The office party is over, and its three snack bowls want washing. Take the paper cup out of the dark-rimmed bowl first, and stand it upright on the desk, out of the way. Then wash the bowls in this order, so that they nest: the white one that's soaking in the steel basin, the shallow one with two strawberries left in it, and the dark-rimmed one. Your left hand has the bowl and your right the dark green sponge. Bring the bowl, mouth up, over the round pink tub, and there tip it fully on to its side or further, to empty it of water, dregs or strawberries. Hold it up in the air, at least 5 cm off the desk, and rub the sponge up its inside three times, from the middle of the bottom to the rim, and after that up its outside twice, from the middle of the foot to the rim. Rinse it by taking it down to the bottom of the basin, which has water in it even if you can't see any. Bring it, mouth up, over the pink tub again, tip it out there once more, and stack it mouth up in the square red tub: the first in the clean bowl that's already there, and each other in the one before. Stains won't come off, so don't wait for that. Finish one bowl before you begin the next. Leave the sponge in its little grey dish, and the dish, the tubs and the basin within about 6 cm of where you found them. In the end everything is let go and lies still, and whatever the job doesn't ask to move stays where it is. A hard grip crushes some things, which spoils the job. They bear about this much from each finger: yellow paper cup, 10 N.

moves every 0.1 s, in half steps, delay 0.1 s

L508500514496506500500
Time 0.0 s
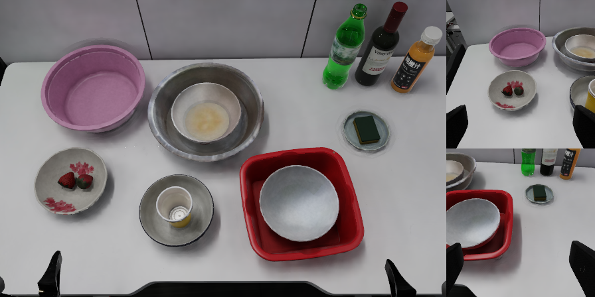C563 R574655278488550586599502512100 L423648278499543590599510496100

L516500525491510500500
L537506556479522500500
L560508580473532499500
L584518591469538498500
L597524592469542498500
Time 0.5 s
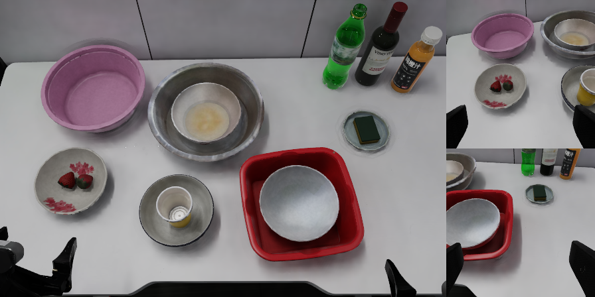C563 R574655278488550586599502512100 L428652287509557582598509484100

L608538582469540501500
L613548573471538502500
L613560560473532503500
L610568549475530504500
L608572533476528505500
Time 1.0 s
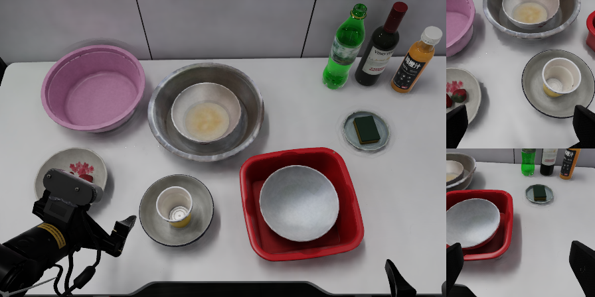C563 R574655278488550586599502512100 L449664302527576559589504455100

L602574523478526506500
L582558514485520503500
L562542508490514501500
L538516506497506498500
L524502507
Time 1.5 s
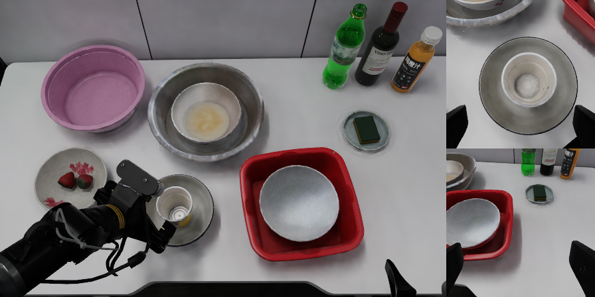C563 R574655278488550586599502512100 L464678304530586542581501441100

L515494506
L510494506
L510494506
L510494506
L509494505
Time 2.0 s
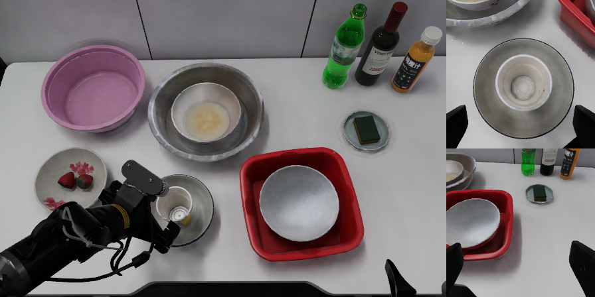C563 R574655278488550586599502512100 L466679305531585542581500441100

L505496503
hold
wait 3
L502504501
L504508505
L508516509
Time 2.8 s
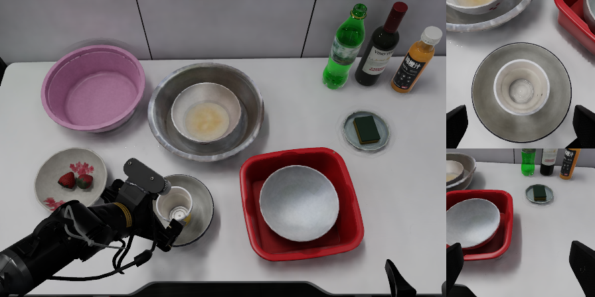C563 R574655278488550586599502512100 L467678305531585542581500441100

L513526514500502500500
L517538519500502500486
L519546522500504500486
L517552523500502500494
L513556521
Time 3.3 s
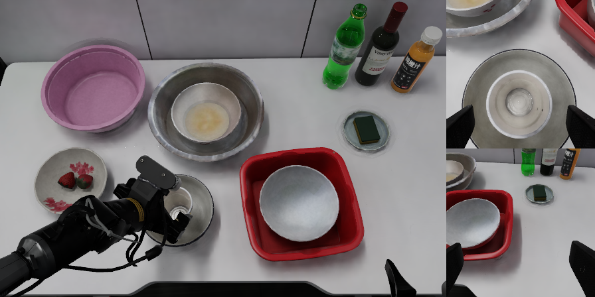C563 R574655278488550586599502512100 L471684309532585542580499440087

L508546514
L502536508
L496522502
L492514498
L489510496
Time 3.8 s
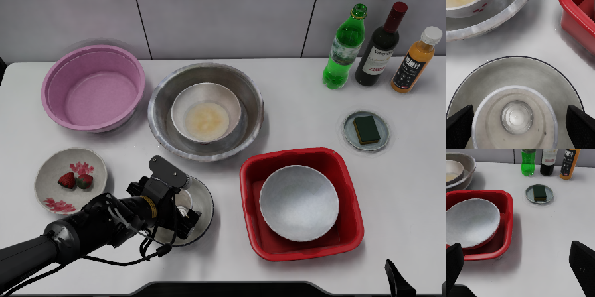C563 R574655278488550586599502512100 L474691313533584542580499440087

L490510494
L490510494498500503484
L490510494498500503484
L491508495499500502492
L493506496
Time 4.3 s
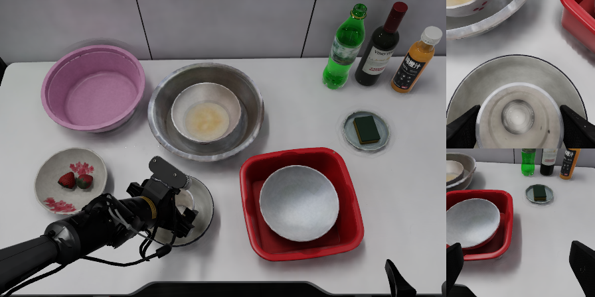C563 R574655278488550586599502512100 L474691312533584542580499439072

L493506496
L494504494
L494504494
L496504495
L496504495
L496504495
L498504496
L498504496
L498502496
L499502497
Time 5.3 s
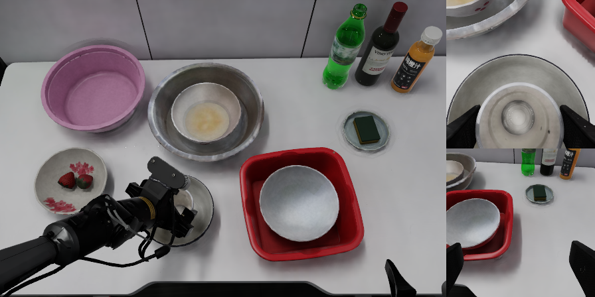C563 R574655278488550586599502512100 L473691313533584543580499440072

L499502497
hold
L500484500
L500468500
L502428501
L508388509506500497500
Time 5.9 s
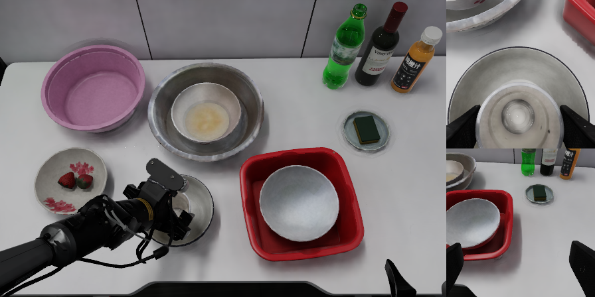C563 R574655278488550586599502512100 L471691310531586540579500439072

L508358518508498493500
L503348520508494493500
L470374517508486493500
L440402517508478493500
L404438519508468493500
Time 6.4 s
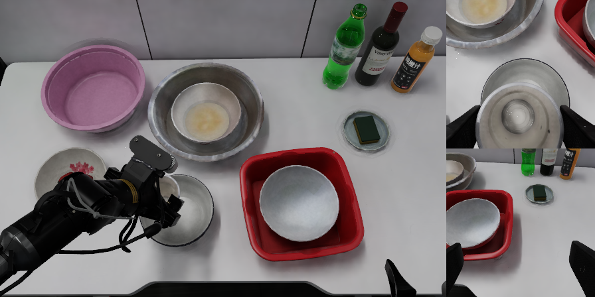C563 R574655278488550586599502512100 L467670311528587541582500443072

L384458522511460493500
L374470520513454493500
L370478518512450495500
L367478519511448497500
L366478521511446497500
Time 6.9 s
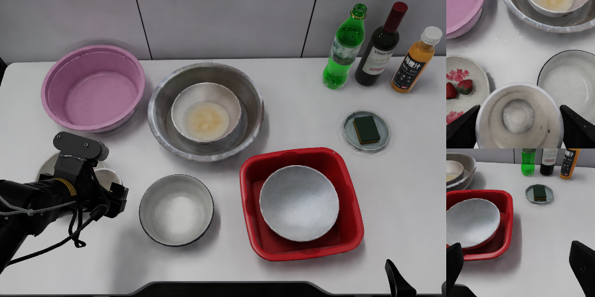C563 R574655278488550586599502512100 L441666312514586549596500472072

L365478520510446499500
L363476519509444500500
L363482519507446499500
L362486521507446499500
L362496525508446502500
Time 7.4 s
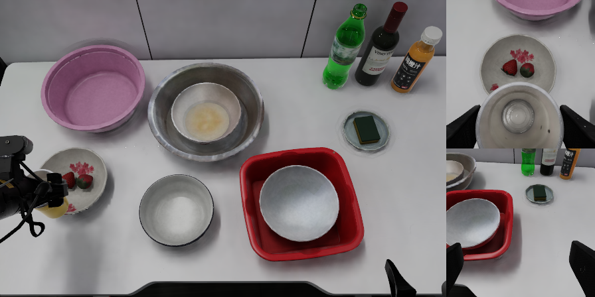C563 R574655278488550586599502512100 L413667311494587549599500512072

L360504529510446503500
L356508531513448505500
L352510531514448508500
L356516531516452509500
L359520530516456509500
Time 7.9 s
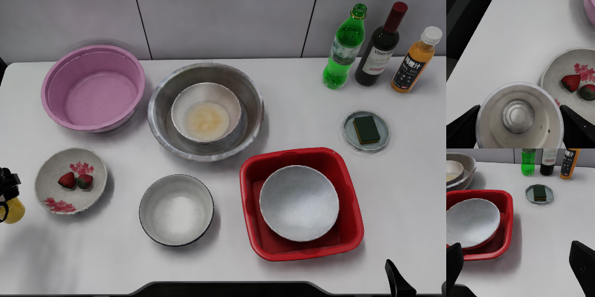C563 R574655278488550586599502512100 L387675312479589541589499547072

L380532529515466511500
L399544528514472512500
L429544529512482511500
L450546523510488510500
L469534519508492509500
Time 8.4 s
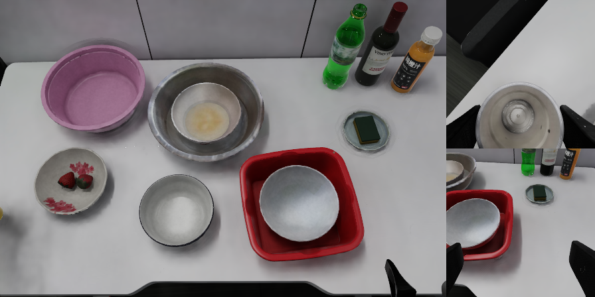C563 R574655278488550586599502512100 L370688314470588537577500563072

L476520518510494510500
L479504520510496510500
L483500518508498509500
L488498514506498506500
L489498512
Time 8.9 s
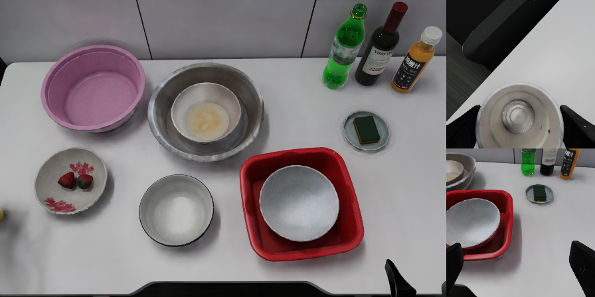C563 R574655278488550586599502512100 L367693314466586538575500566072

L491498511502500504525
L491498511502500504525
L490494513504500505513
L489488515506500506500
L492486514506500506500
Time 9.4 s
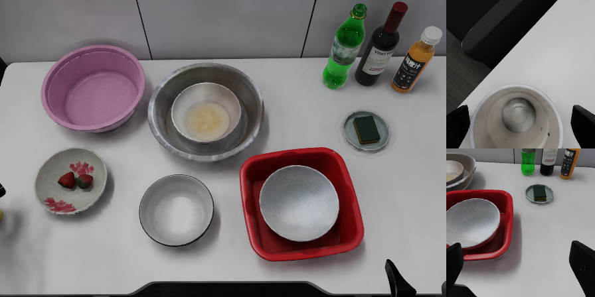C563 R574655278488550586599502512100 L367695314466586537575501566096

L494488510
L495492509
L496492507
L495494504
L496494502
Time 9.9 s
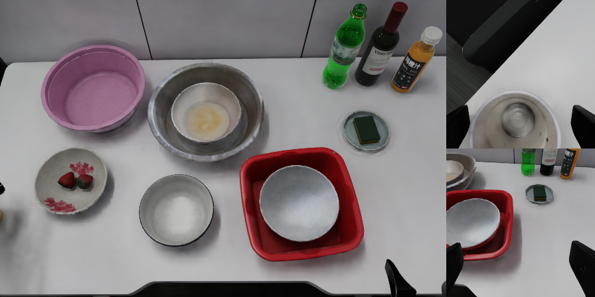C563 R574655278488550586599502512100 L366694315465585539575501566096

L499496502
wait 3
R507494513498504499500 L503482495
R513488526499508497500 L507468492
R525474562497516494494 L522436482500502496500
R538460591498522492494 L534414476501502494500
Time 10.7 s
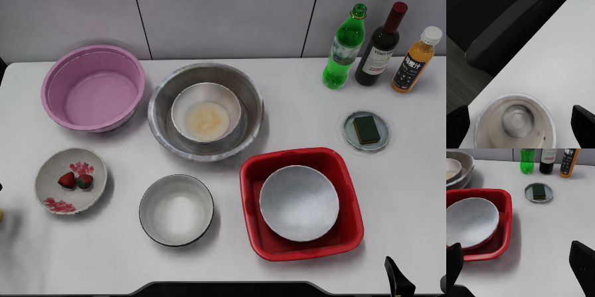C563 R575656281490553584599502511098 L366690315464584540575501566096

R544458617499524490492 L568420490502504488487
R546462630500522488494 L596440508505506482487
R540478637501516487492 L626470532508510474476
R538490641501512487494 L645488548509510468482
R530510639500506488492 L652496556506510464474
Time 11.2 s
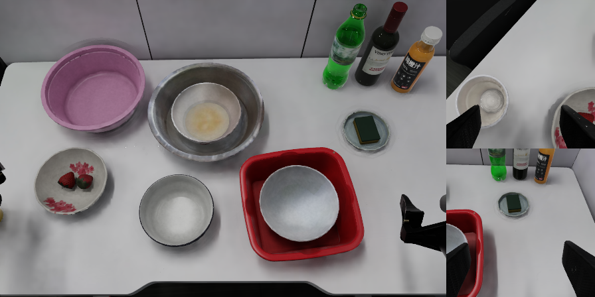C563 R583652304506558581600495496085 L383676318473585546579492561071

R528522638499504490495 L656498558505510464482
R522538632499500493493 L656498558500510463472
R518550627498496495494 L654500557496510463479
R512566617498494499492 L653514554488506464490
R507580610497492501495 L653524554483506465500
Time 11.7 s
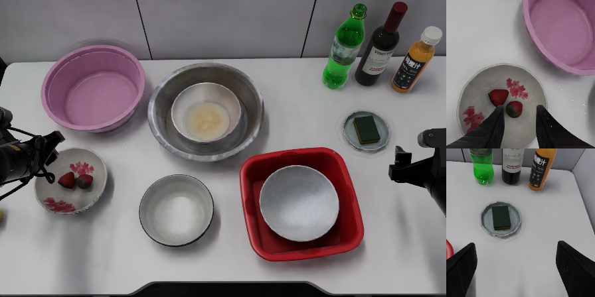C563 R587663330510563577599488496072 L414674332497586551581472552029

R502586598497490505486 L651536553479502468500
R498594589496490507488 L650542552477500468500
R494598575497488510495 L649544550476496470500
R493600565496488511500 L649544550475494472500
R491578548498490512500 L645542548477492476500
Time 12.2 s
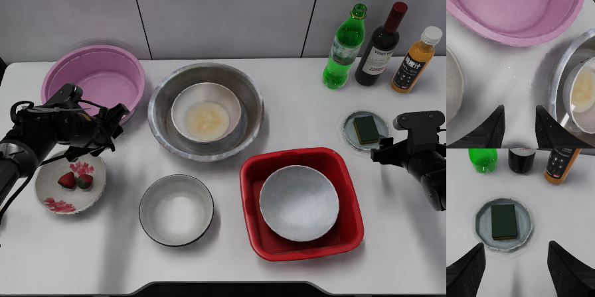C563 R587685347503569572600492504058 L445680345517590541575462554028

R492554535500494509500 L640540545479492477500
R496522523502496505500 L609534532480492482500
R500504516 L579528519485492487500
R502494513 L541518505488494493500
R501494510 L518512496491498495500
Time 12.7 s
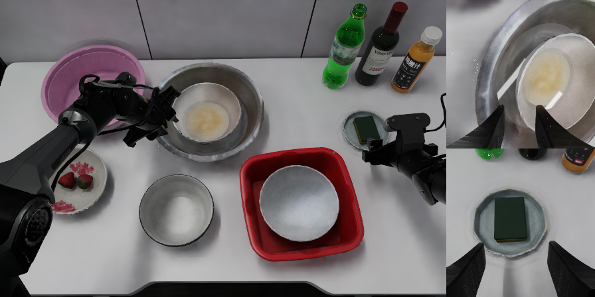C563 R586695351497571570600497508058 L469685355526591533567458561028

R501494510 L507510492494498499500
R501494510 L502510492494500499500
R501496507 L502510492
R501498503 L502508492
L501506494
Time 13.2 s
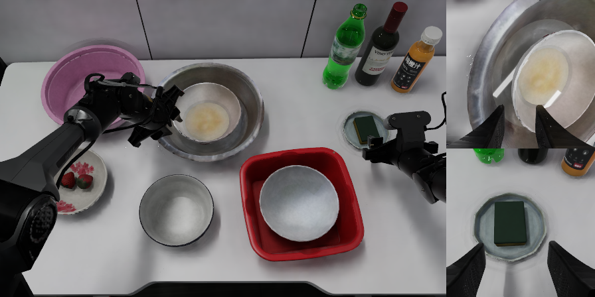C563 R586695352496570571600497508058 L470686355527591532566458562028

L500504496
hold
hold
hold
hold
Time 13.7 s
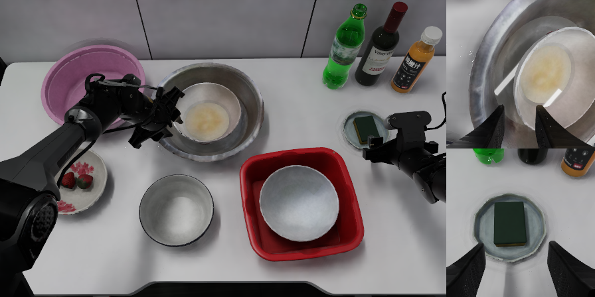C563 R586695352496570572600497508058 L470687354528591530566459563028

R500506504 L502506501
R496510507499498502500 L505512503
R492520518 L509528508
R489528528498496503500 L514542515
R486536538498494503500 L520550521
R485540542498496503500 L523554524
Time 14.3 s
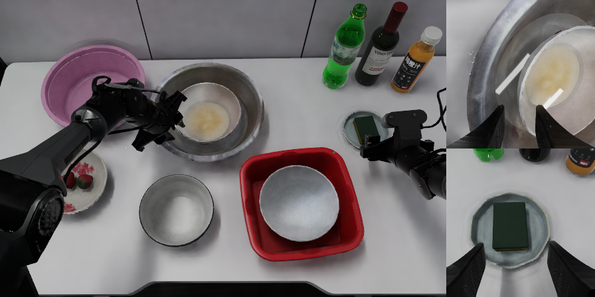C563 R586699355495571571600499509058 L471692355527592528566461564028

R485540542 L523550524
R485538540499496502500 L521546523
R487528532 L519532520
R489520524 L513526514
R492510514 L505518507
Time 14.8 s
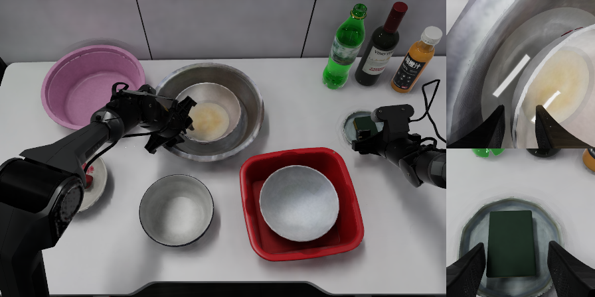C563 R584707363492572569599501510058 L475702359528591530566459563028

R493502508 L501512503
R494498503502498501460 L500510500501500503472
R495498502502498501460 L498510499501500503472
R493498501500498500460 L500506500502500501488
R495498502500498500467 L500502500502500501495
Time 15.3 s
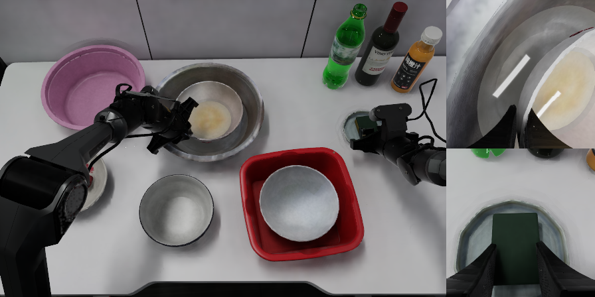C563 R584708364492571570599501511034 L476703359528591530566460563006

R496498500500500500467 L500502500502500501495
R496498500500500500467 L500502500502500501495
hold
hold
hold
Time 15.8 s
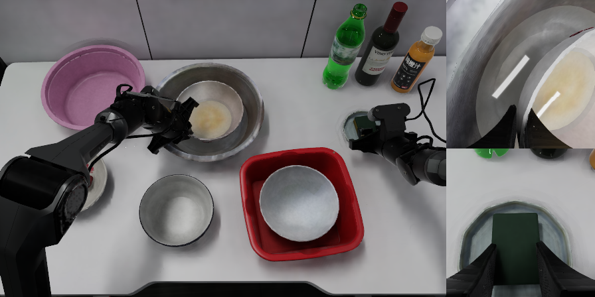C563 R583708364491571570599501512034 L476703359528591530566459563006

hold
R500484500 L501484498
R500470500501502498490 L501466498
R498438492502510501490 L501422498498502499495
R497412485502518504490 L501378498
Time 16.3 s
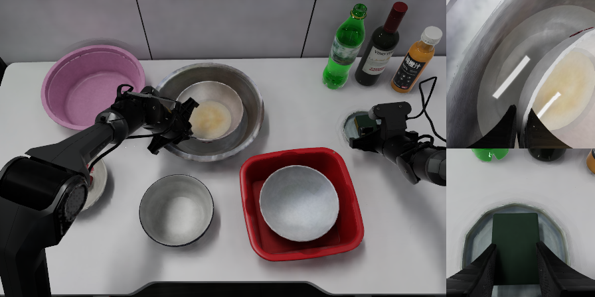C563 R583705364492571570599501510034 L476703358527592529566461564006

R492402466498532515490 L497342505505500496495
R487408446492544526490 L490320517511494493495
R484420436488548537490 L455344527512484495495
R481426432487550543490 L421380529509478496495
R481432432488546550490 L379422535506468497495
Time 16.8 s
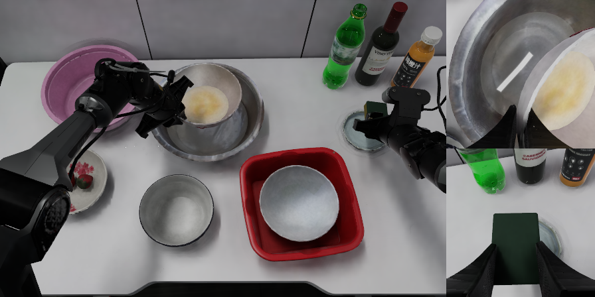C563 R580684358500570571598514486034 L473681357525593527566463565006

R478434433487540555490 L354448539505462498495
R476438436489534556490 L346458541508460498495
R477440439489532556490 L345464539508460498495
R478438442491528557490 L347466540511460497495
R480436445492528560490 L348464541511462497495
